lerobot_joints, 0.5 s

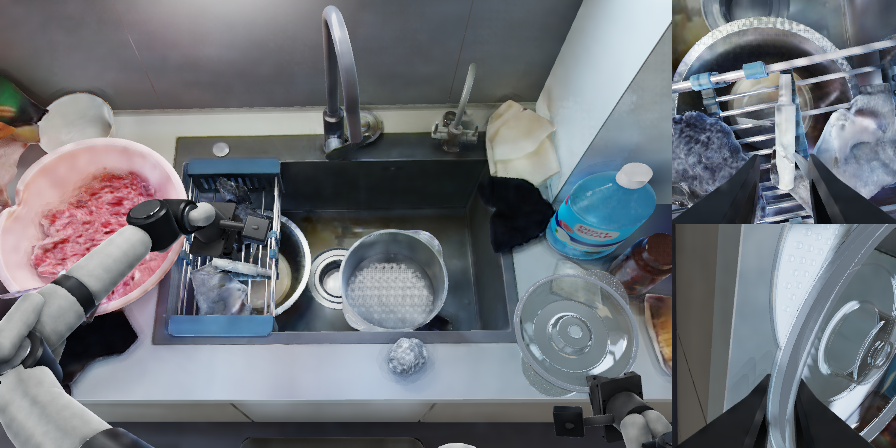R joints -53 107 -95 -104 -25 -15 7, 230 -448 239, 56 12 -82, 80 19 57, 13. L joints -58 48 -66 -86 5 10 -64, 468 174 231, -6 -30 -95, -98 19 1, 30. Camera 46 -44 1287, 41 3 -91, 2 -100 -2
{"right_j1.pos": -53.2, "right_j2.pos": 106.8, "right_j3.pos": -95.5, "right_j4.pos": -103.9, "right_j5.pos": -25.3, "right_j6.pos": -14.8, "right_j7.pos": 7.5, "right_grip.pos": 15, "left_j1.pos": -57.7, "left_j2.pos": 47.7, "left_j3.pos": -66.2, "left_j4.pos": -86.3, "left_j5.pos": 4.9, "left_j6.pos": 9.6, "left_j7.pos": -64.0, "left_grip.pos": 34}

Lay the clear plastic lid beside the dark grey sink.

{"right_j1.pos": -51.9, "right_j2.pos": 105.0, "right_j3.pos": -96.0, "right_j4.pos": -103.0, "right_j5.pos": -24.9, "right_j6.pos": -13.7, "right_j7.pos": 8.9, "right_grip.pos": 0, "left_j1.pos": -57.7, "left_j2.pos": 47.7, "left_j3.pos": -66.2, "left_j4.pos": -86.4, "left_j5.pos": 4.9, "left_j6.pos": 9.7, "left_j7.pos": -64.1, "left_grip.pos": 34}
